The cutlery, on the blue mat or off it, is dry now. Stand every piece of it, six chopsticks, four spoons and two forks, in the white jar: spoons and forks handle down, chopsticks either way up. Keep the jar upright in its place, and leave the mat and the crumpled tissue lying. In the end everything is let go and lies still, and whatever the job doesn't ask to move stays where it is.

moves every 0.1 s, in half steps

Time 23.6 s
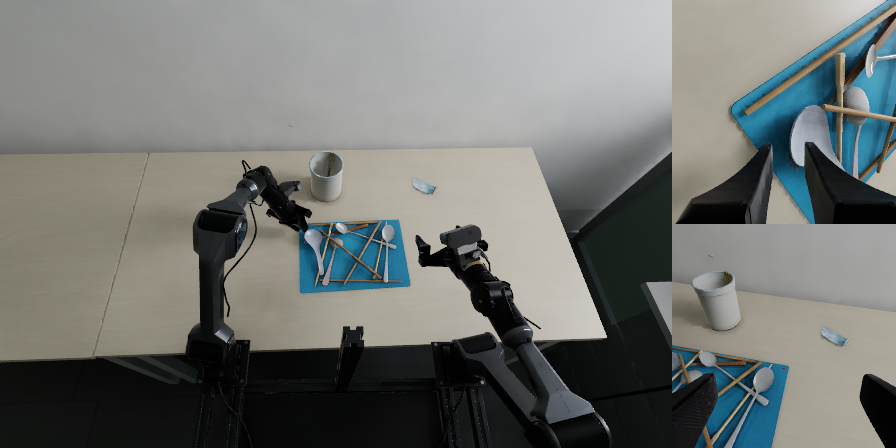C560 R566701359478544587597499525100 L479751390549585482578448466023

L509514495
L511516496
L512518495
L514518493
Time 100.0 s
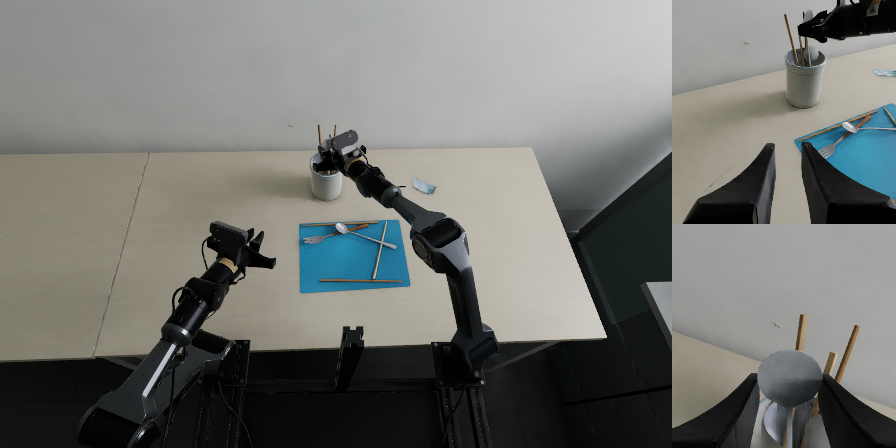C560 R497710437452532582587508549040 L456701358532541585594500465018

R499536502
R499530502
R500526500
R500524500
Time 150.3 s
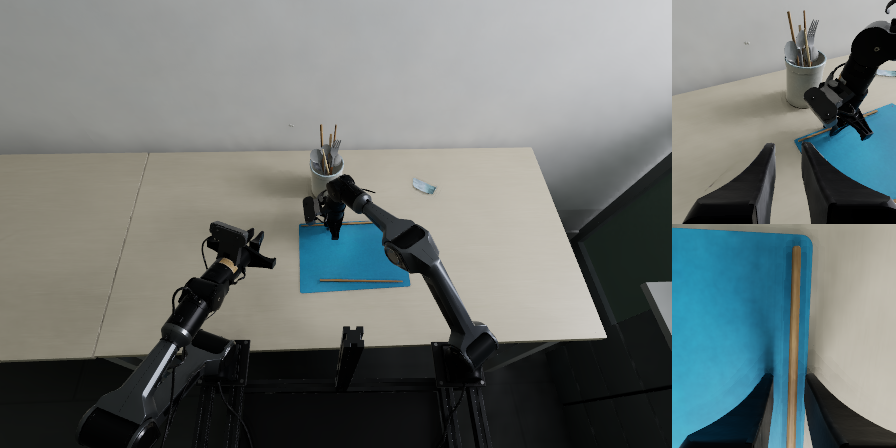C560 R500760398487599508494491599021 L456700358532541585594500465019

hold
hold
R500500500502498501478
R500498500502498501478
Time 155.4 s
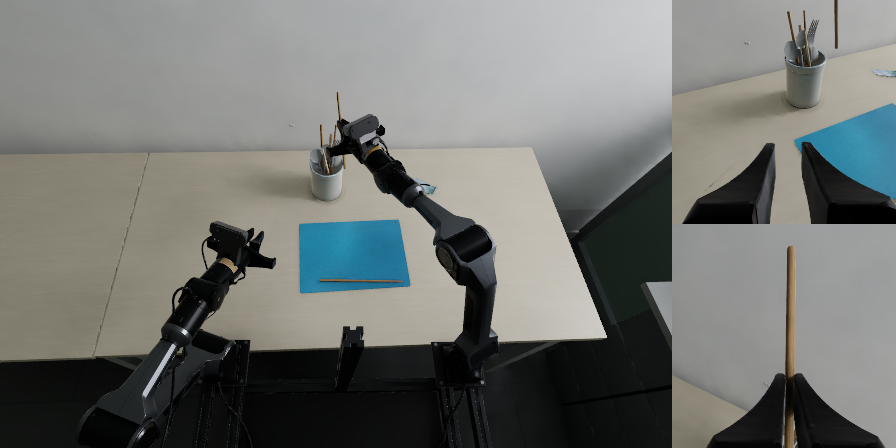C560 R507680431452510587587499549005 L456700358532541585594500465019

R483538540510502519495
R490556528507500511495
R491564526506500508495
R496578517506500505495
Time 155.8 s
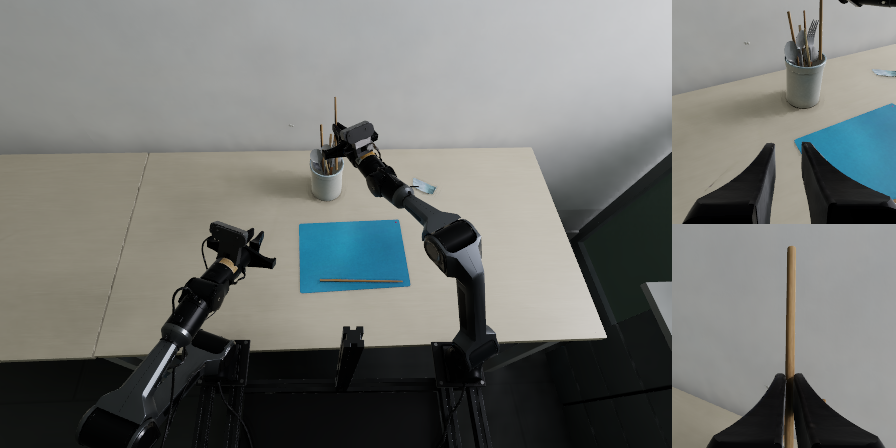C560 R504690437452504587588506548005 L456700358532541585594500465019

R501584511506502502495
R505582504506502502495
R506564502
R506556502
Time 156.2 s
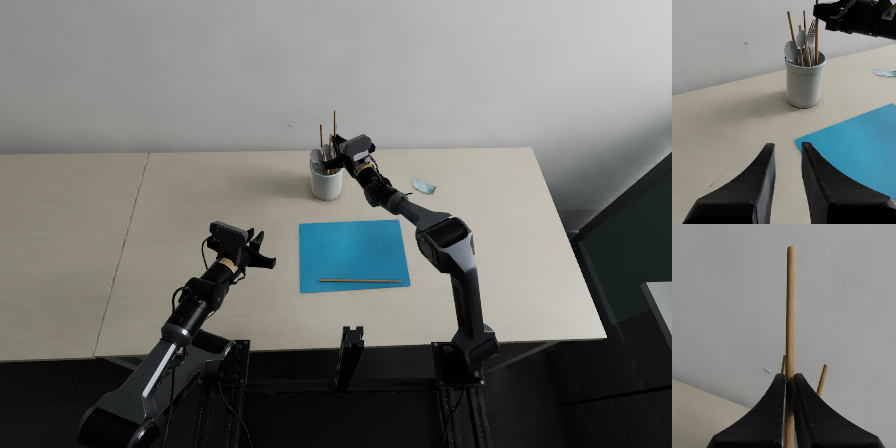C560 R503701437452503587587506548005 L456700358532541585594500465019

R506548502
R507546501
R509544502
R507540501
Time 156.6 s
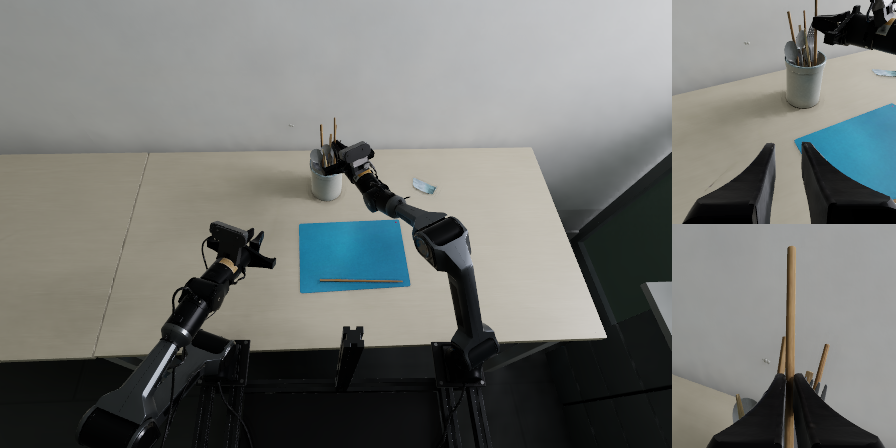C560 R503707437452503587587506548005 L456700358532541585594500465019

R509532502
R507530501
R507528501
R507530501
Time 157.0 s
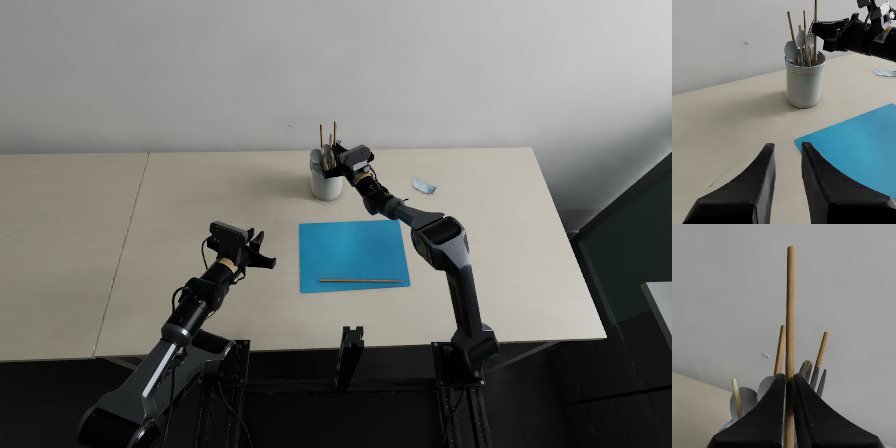C560 R504710437452502588587506548005 L456700358532541585594500465019

R507530501
R507524501
R507518501
R507512501
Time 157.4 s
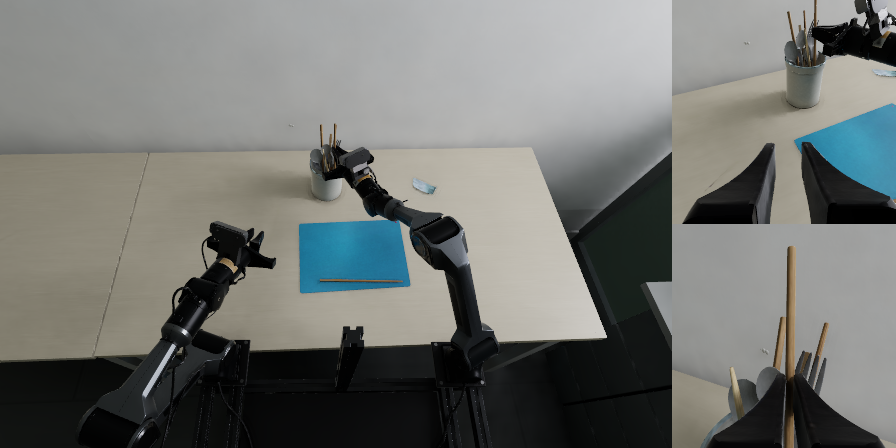C560 R504712437452502588587506548005 L456700358532541585594500465019

R507512501
R506510499
R503508500
hold
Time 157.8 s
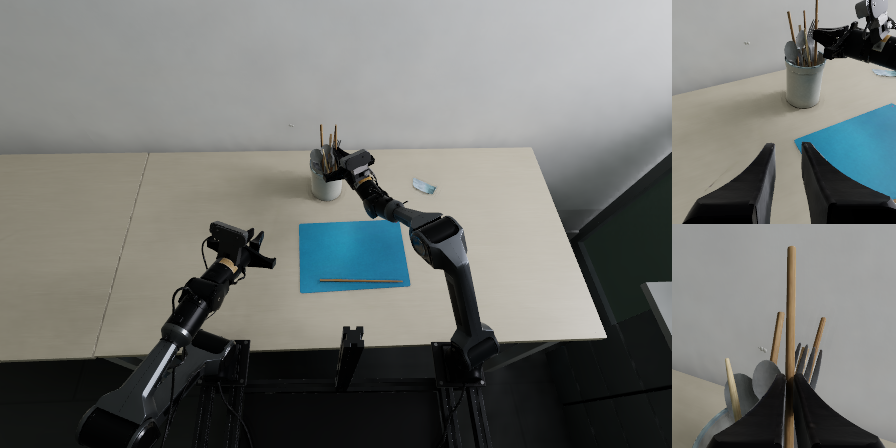C560 R504714437452501588588505548005 L456700358532541585594500465019

hold
hold
hold
R500498500500500500518
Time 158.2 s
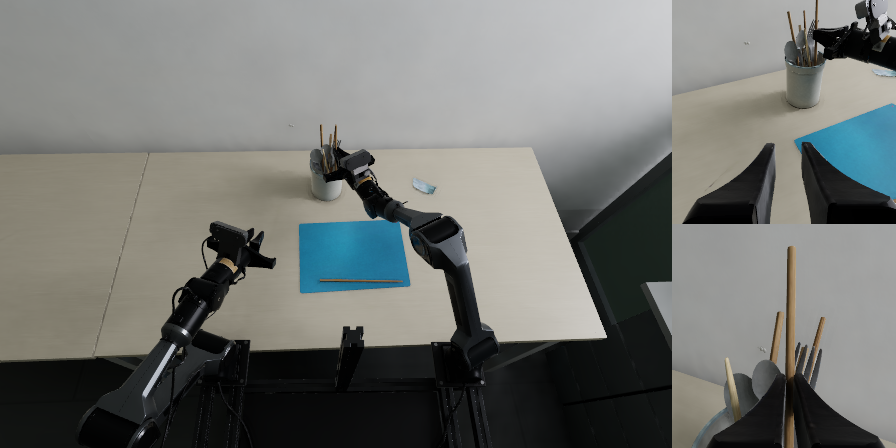C560 R504714437452501588588505548007 L456700358532541585594500465019

R500498500500500500518
R509494486500500500512
R514490473
R525484453494500492500
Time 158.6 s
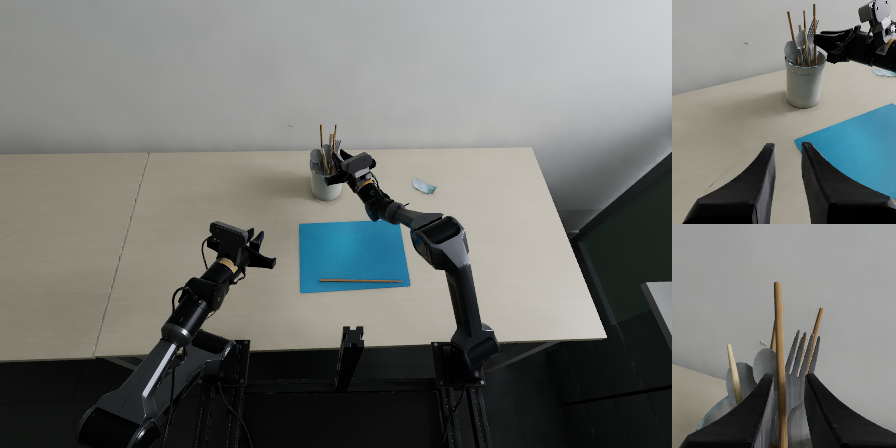C560 R506715434452504588588505548021 L456700358532541585594500465019

R531472443490500484500
R534474437482498475500
R534484437474498468500
R522510435469494462500
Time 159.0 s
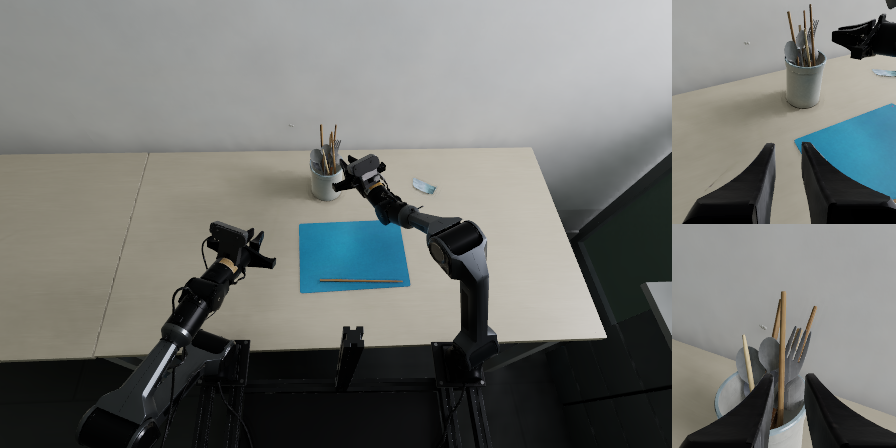C560 R512711425453517587588499548021 L456700358532541585594500465019

R511528434469490459500
R497544431469486459500
R489552429469484459500
R480554424472480459500
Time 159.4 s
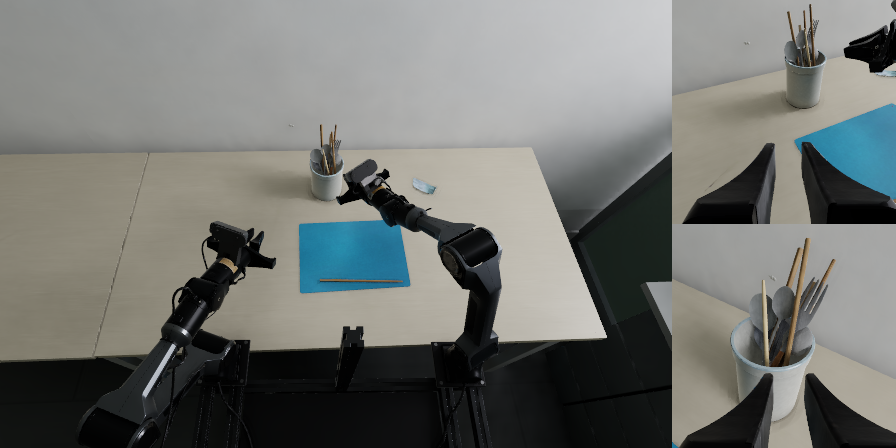C560 R513717415455541579584489554021 L456700358532541585594500465019

R478554420472478459500
R479552418473476460500
R482552418473476460500
R483550416475474461500
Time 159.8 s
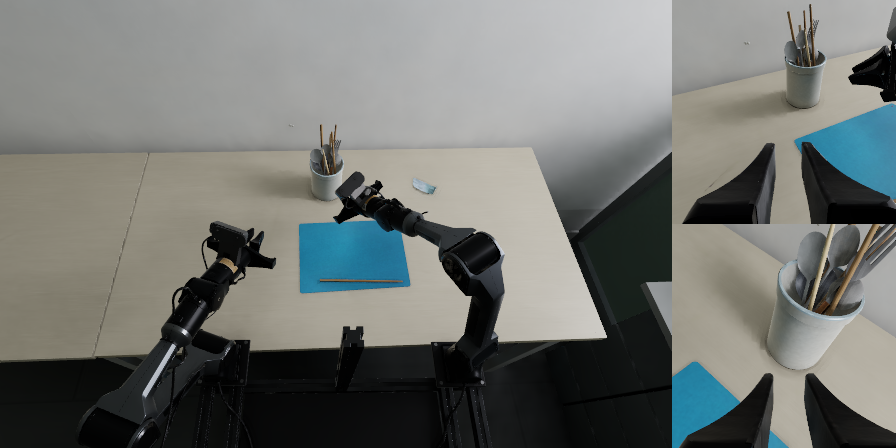C560 R510726402457561566573481565021 L456700358532541585594500465019

R487550415475472461500
R490548411474472463500
R491546410474472466500
R495542408474472466500
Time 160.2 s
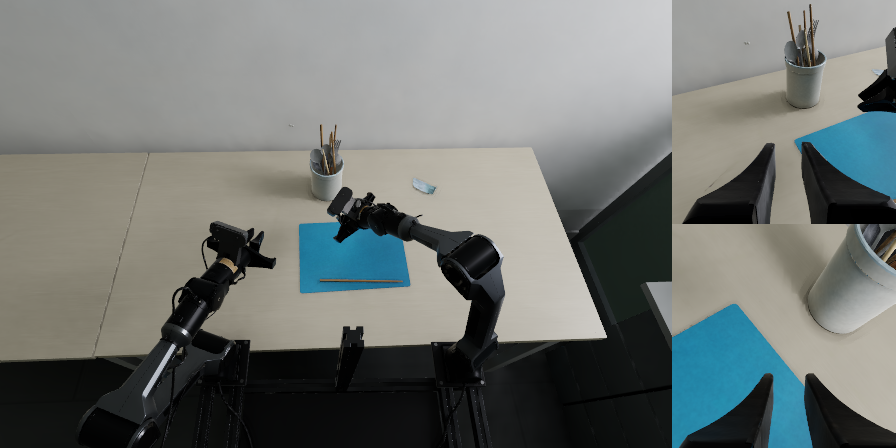C560 R508734389461577551558478578021 L456700358532541585594500465019

R500540409475470464500
R505536409475470464500
R508532408475470464500
R512528409475468464500
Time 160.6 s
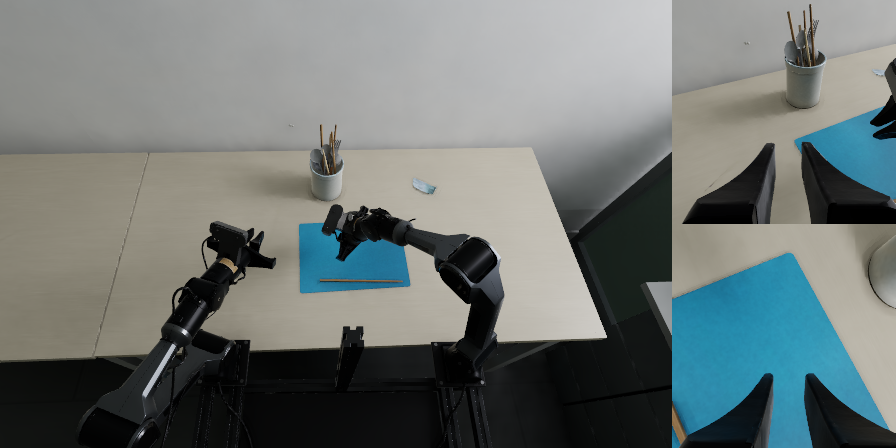C560 R509740376470589534541480589021 L456700358532541585594500465019

R514526411475468464500
R517520413477468465500
R520518416478468467500
R522514423480468468500
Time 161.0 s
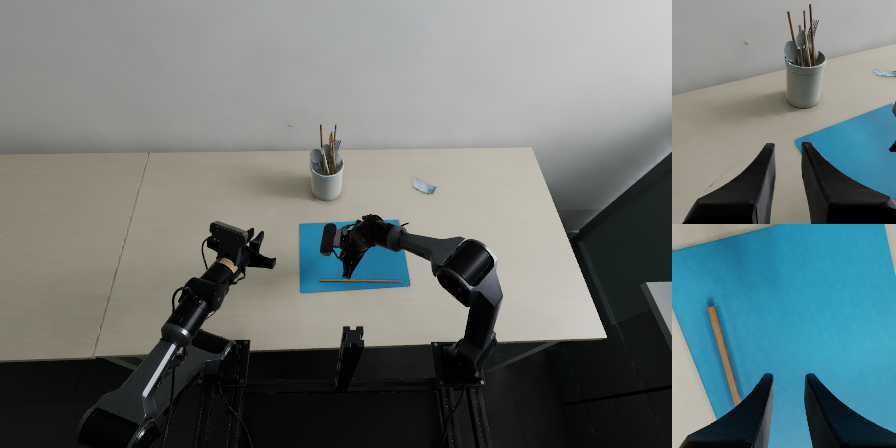C560 R511745362482597517523487597021 L456700358532541585594500465019

R522512432480472471500
R520510444482476475500
R515516460485482480500
R512522473488486483500
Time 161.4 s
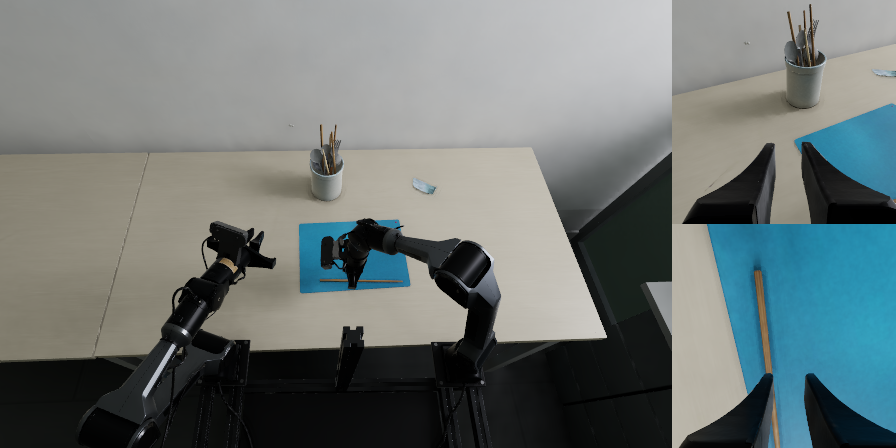C560 R514747354491599508510493599021 L456700358532541585594500465019

R509522479490488484500
R507518482490490487500
R506516484492490488500
R507514485492492488500
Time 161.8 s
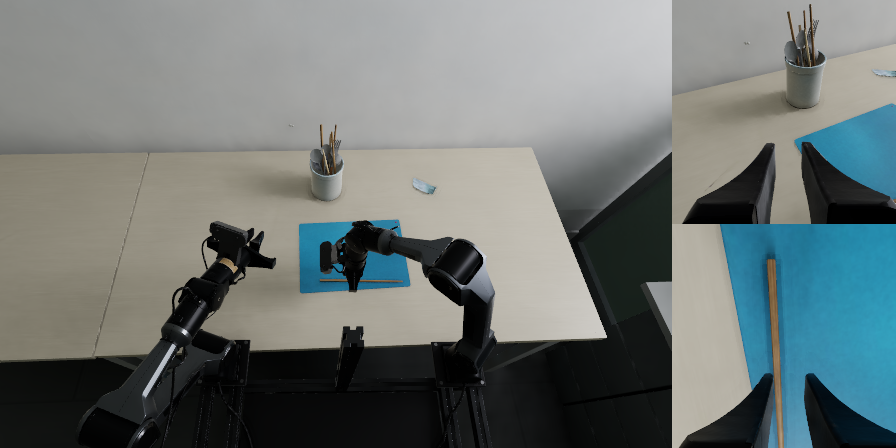C560 R515750353495600504506496600021 L456700358532541585594500465019

R507514485492492488500
R507514485492492488500
R505510488495494491500
R503504490496496492500
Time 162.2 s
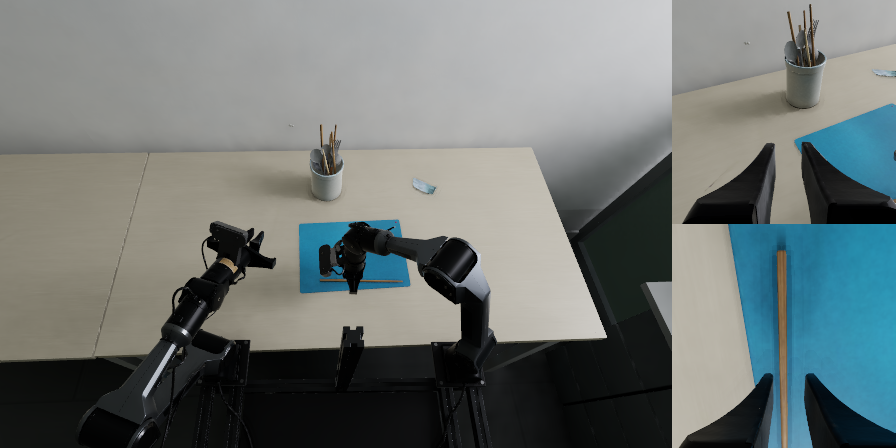C560 R515753352498600501503499600021 L456700358532541585594500465019

R504500493497496495500
R504498493498496496500
R504498493498498496500
R505498494497498495500
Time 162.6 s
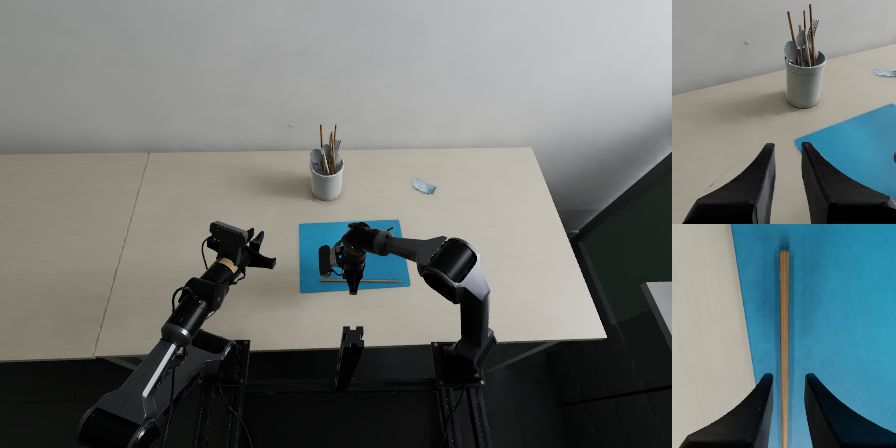C560 R515753351498600501503499600021 L456700358532541585594500465019

R504498495
R503498497
hold
hold
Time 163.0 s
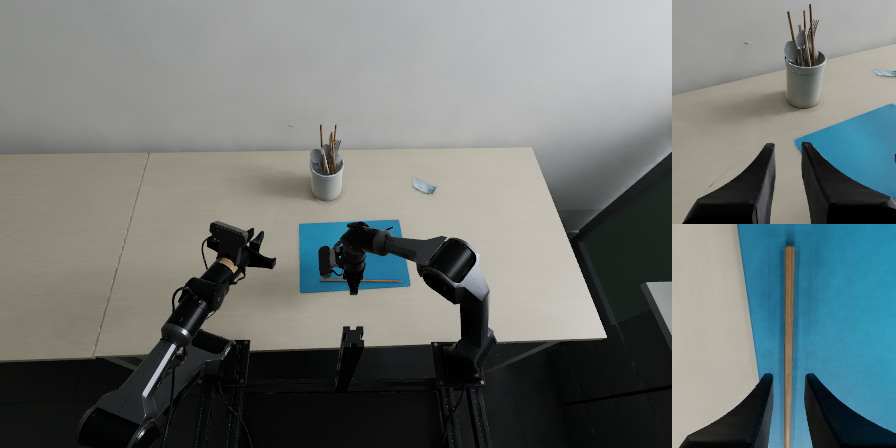C560 R516753351500600499502501600021 L456700358532541585594500465019

hold
hold
R497514500
R497522500502498501500
R497526500
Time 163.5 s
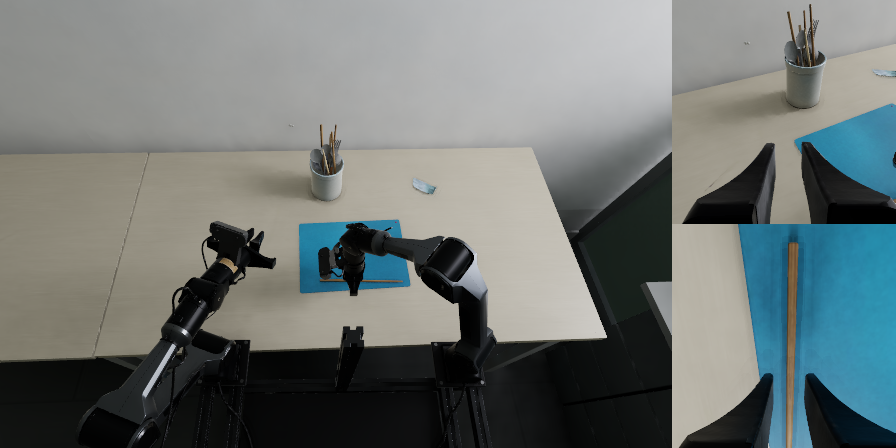C560 R516754350501600499501501600021 L456700358532541585594500465019

R497524500
R500524500
R500524500
R500524500
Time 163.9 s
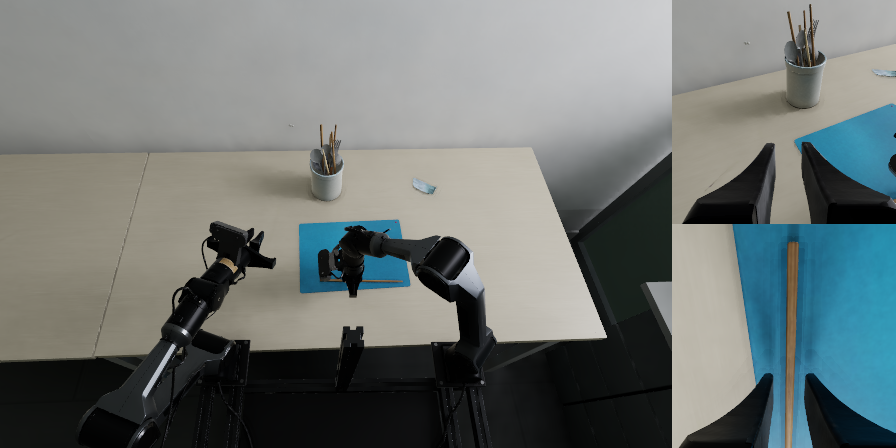C560 R515757350501600499501501600021 L456700358532541585594500465019

R500524500
R501520498
R501514498
R501510498
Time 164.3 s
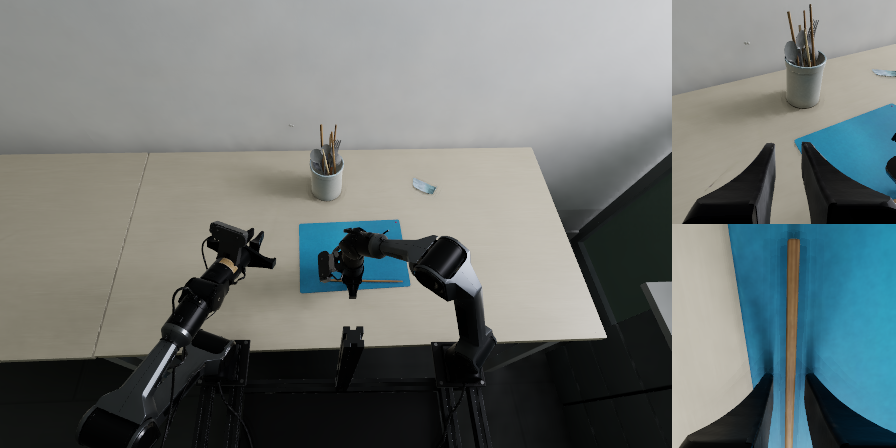C560 R515760350501600499501501600021 L456700358532541585594500465019

R501508498
R501506498
R501506498
R501506498
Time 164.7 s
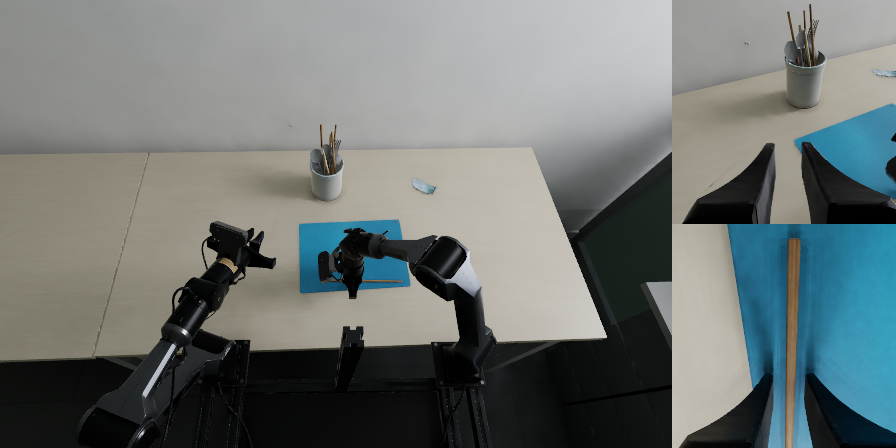C560 R515760350501600499501501600021 L456700358532541585594500465019

R501504498
hold
hold
R500500500501500498478
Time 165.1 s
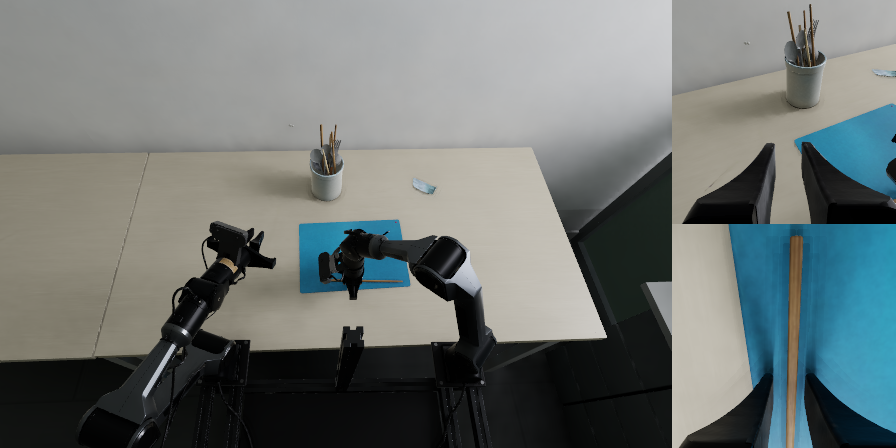C560 R515760350501600500501500600015 L456700358532541585594500465019

R499500502501500498478
R499498502500502500491
R500498500500502500495
R500478500500502500495
R500460500500502500495
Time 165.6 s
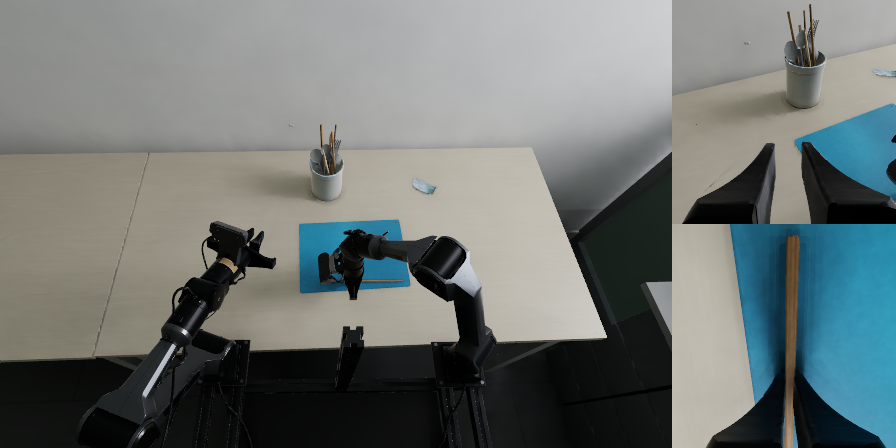C560 R515760350501600500500500600005 L456700358532541585594500465019

R499418502
R497382503
R497404503
R500444500
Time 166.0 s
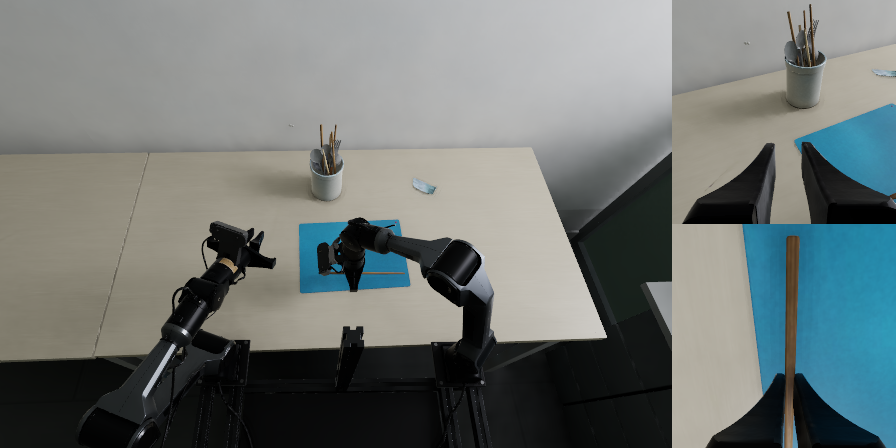C560 R515747351500600501500499600005 L456700358532541585594500465019

R503478497
R501488498
R500488500
R499490502
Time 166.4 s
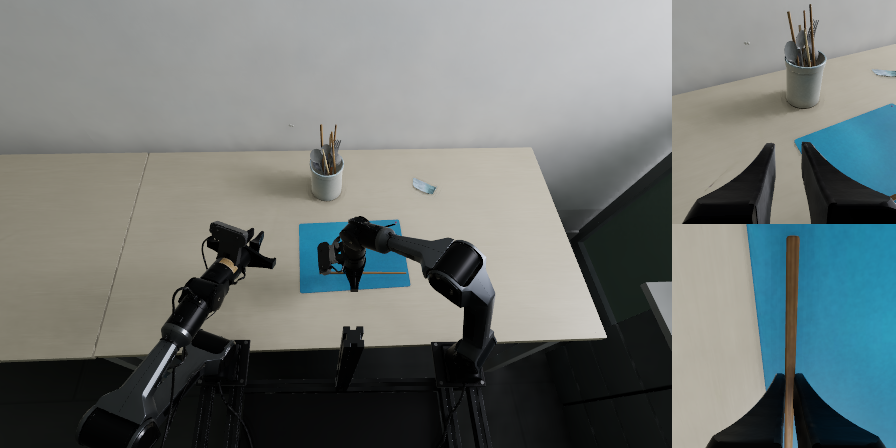C560 R515746351501600500500500600005 L456700358532541585594500465019

R499492502
R499494502
hold
hold
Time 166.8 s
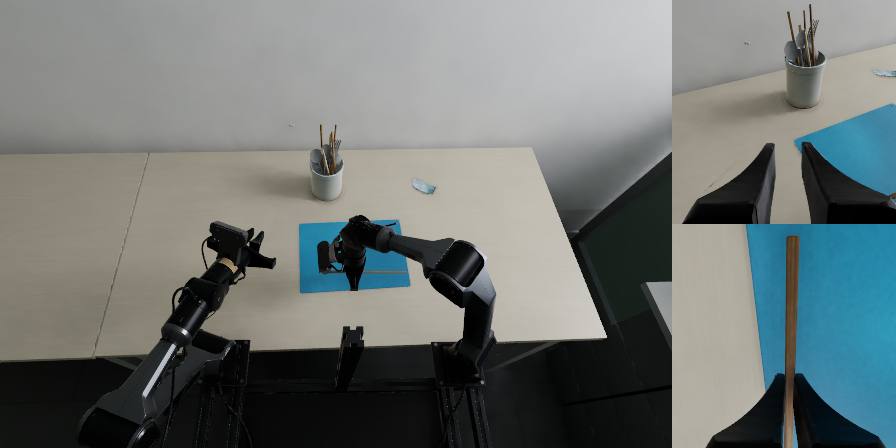C560 R515745351501600500501500600005 L456700358532541585594500465019

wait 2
R494470511507508511495
R488438521516516521495
R479432542521524528495
R476442558523528532495
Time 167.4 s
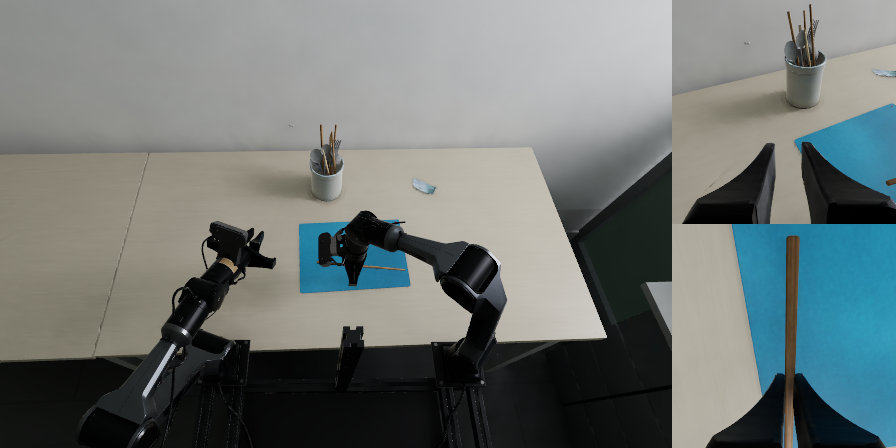C560 R513736354492599508508493599005 L456700358532541585594500465019

R472454575523530532495
R470456584525530533495
R476468561518522525495
R478466565518522525495
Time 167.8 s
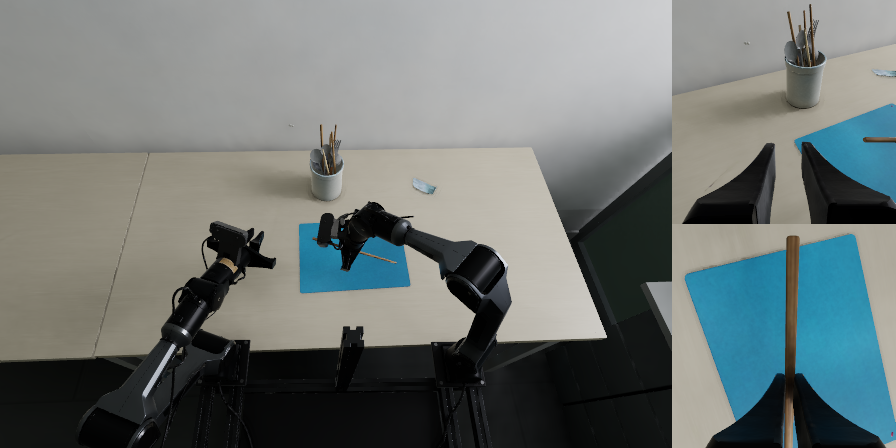C560 R509730364480596520524485596005 L456700358532541585594500465019

R479458573518524528495
R477448587522528533495
R478442593525530536495
R481438593525530539495
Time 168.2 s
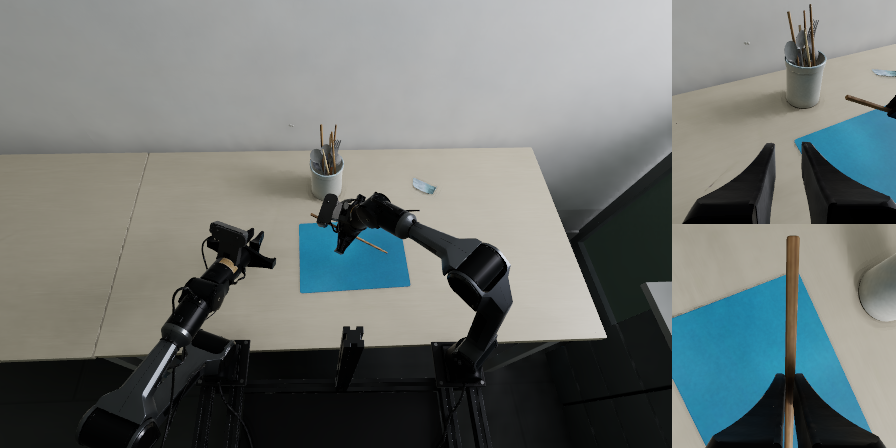C560 R506723376470589534540480589005 L456700358532541585594500465019

R484436593525530539495
R489430595525530539495
R494426593525528539495
R498424591525528539495
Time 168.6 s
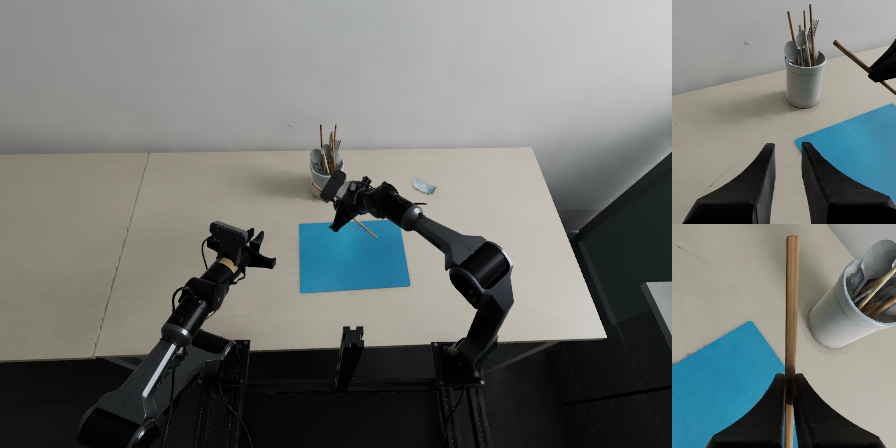C560 R505713390460577550557478579005 L456700358532541585594500465019

R500424591525528539495
R502422589524526540495
R507422589525526539495
R510424589525524539495
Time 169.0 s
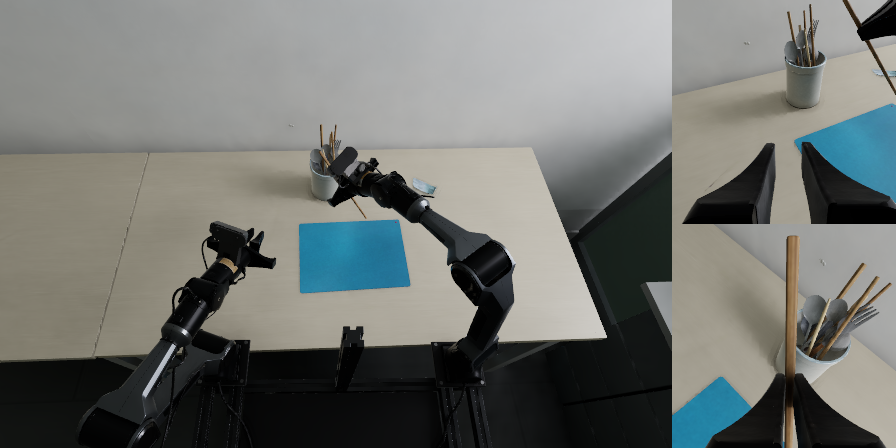C560 R505700403455561565572482567005 L456700358532541585594500465019

R513426585524524540495
R514424584527522540495
R515424582528520541495
R512428583528518541495
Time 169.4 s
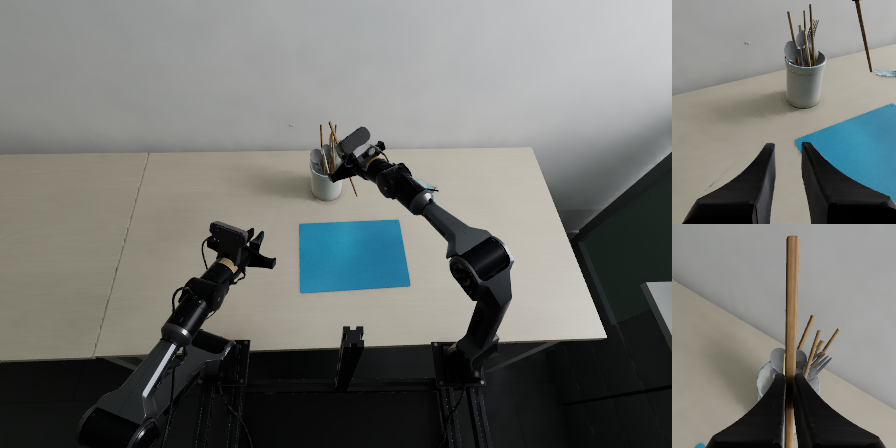C560 R507688415452542577582491556005 L456700358532541585594500465019

R511432581528518541495
R493458585528514541495
R479480586529510540495
R479496566521504531495
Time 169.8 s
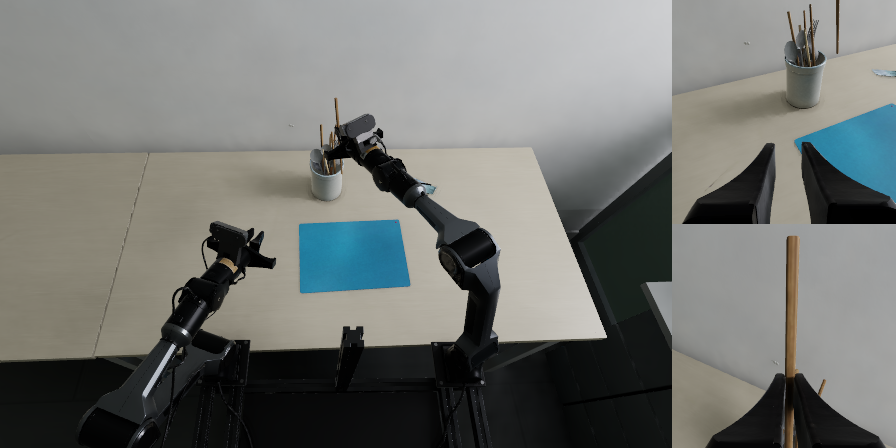C560 R505681427452523585587501549005 L456700358532541585594500465019

R486528545514502517495
R493552533510500510495
R493562531508502506495
R501578521505502504495
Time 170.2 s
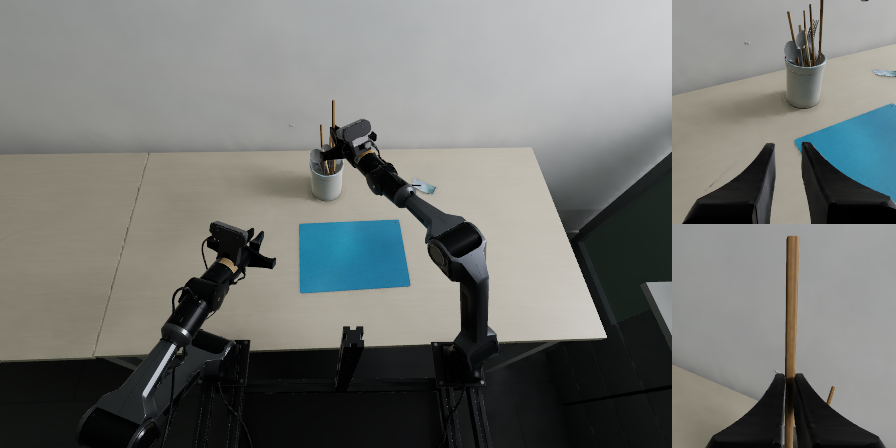C560 R502688433450514586587505549005 L456700358532541585594500465019

R505590512
R508588506
R509564505
R511554506
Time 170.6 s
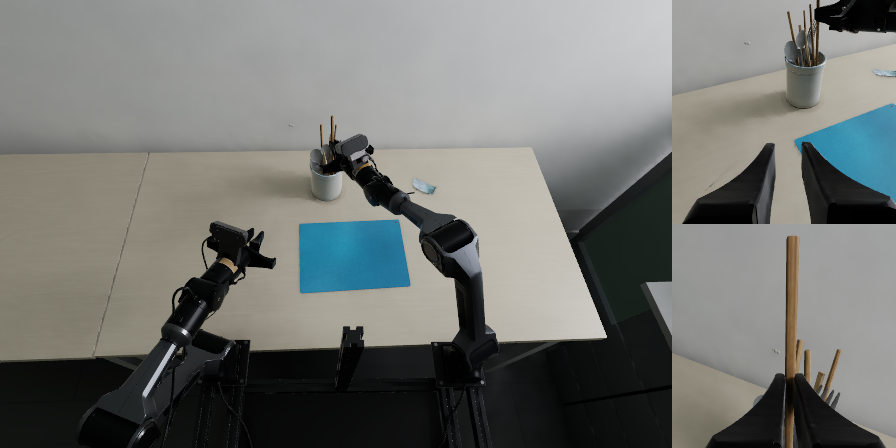C560 R501702433450515585587506550005 L456700358532541585594500465019

R511544506
R511542506
R512542505
R512538505
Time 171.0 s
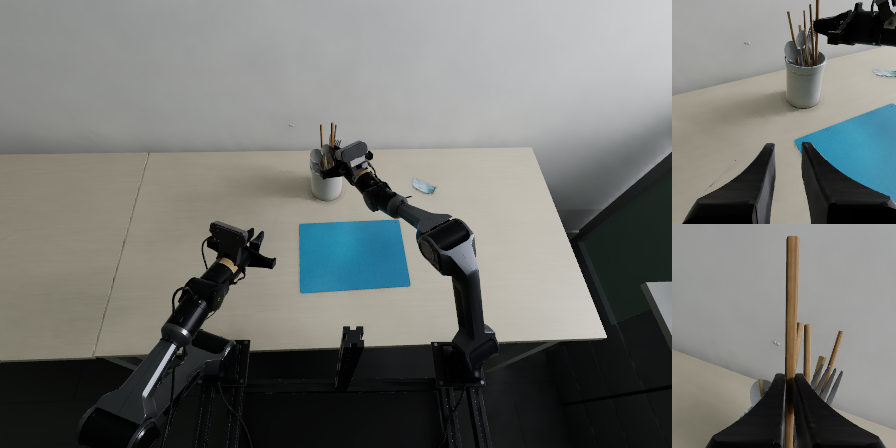C560 R502708433450515585587506550005 L456700358532541585594500465019

R512532505
R510528503
R510526503
R510526503
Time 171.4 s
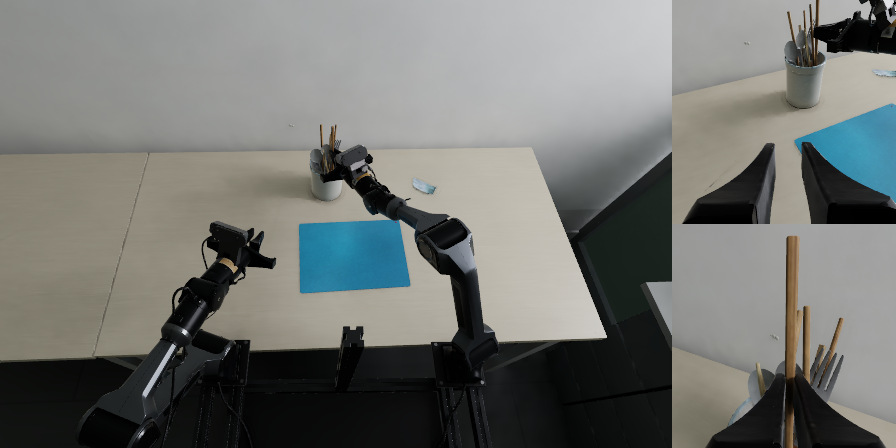C560 R502711433450514585587506550005 L456700358532541585594500465019

R509526505
R509520505
R510516503
R512512505
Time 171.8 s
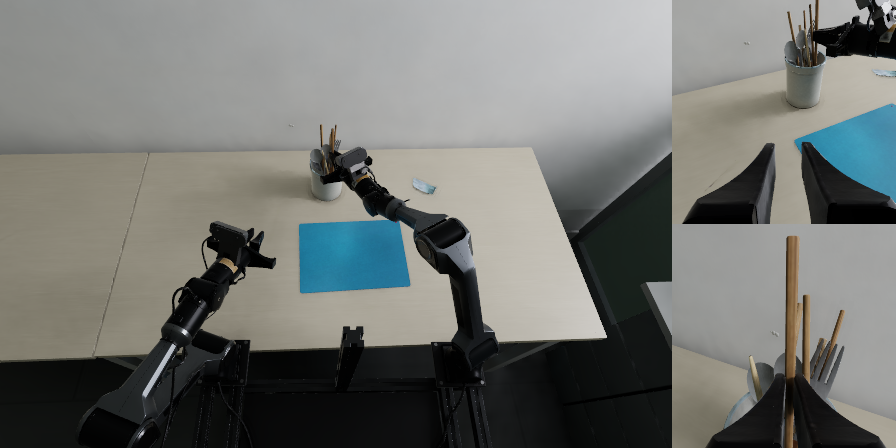C560 R502713433450514585587506550005 L456700358532541585594500465019

R510510503
R510510503
R509510505
R509508505
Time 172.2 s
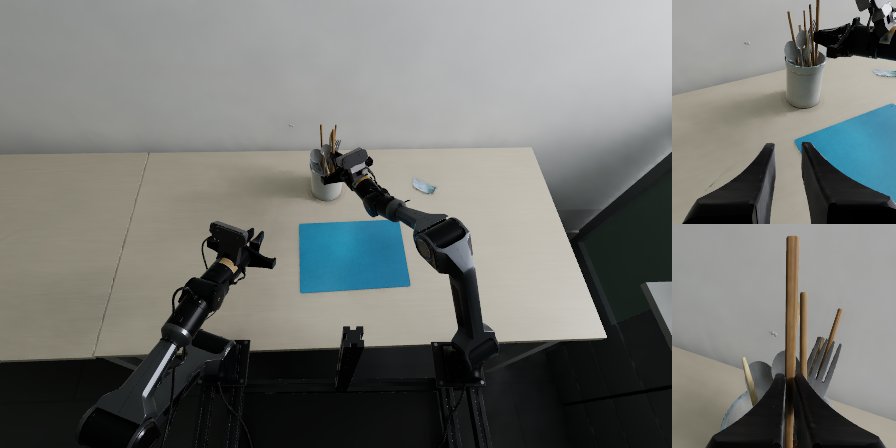C560 R502713433450513586587505549005 L456700358532541585594500465019

R506506502
R504502501
hold
hold
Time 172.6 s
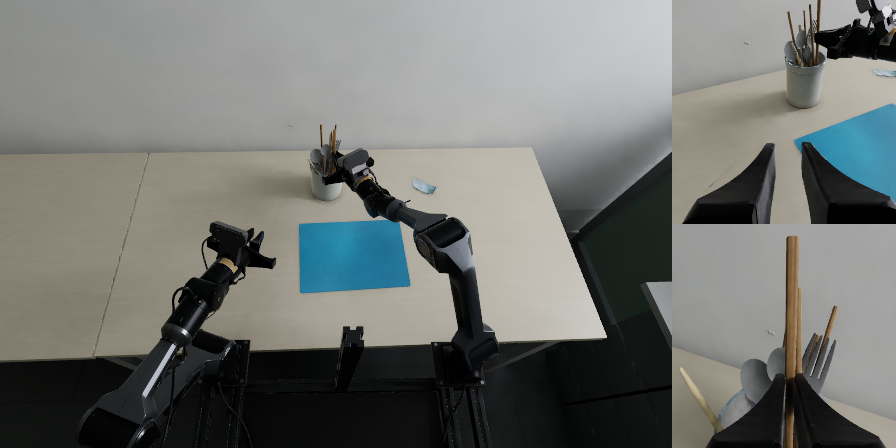C560 R503714433451513586587505549005 L456700358532541585594500465019

hold
hold
hold
R500500500500500500514
R500500500500500500514
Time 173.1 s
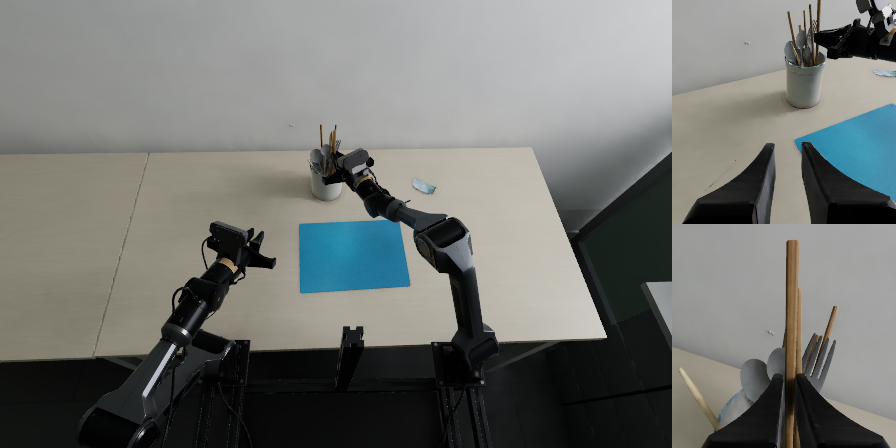C560 R503714433451513586587505549012 L456700358532541585594500465019

R506496489500500500510
R512494479
R519486464
R524472455
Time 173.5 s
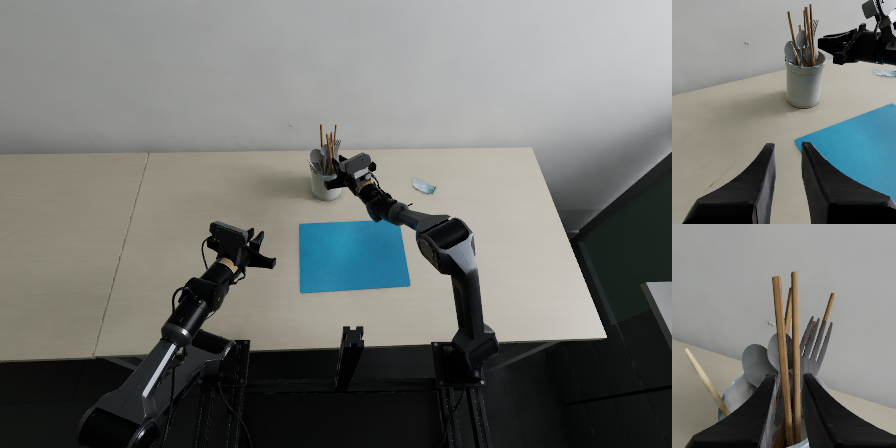C560 R505715429451515586587505549017 L456700358532541585594500465019

R531464443
R537466432
R529472449
R532476446
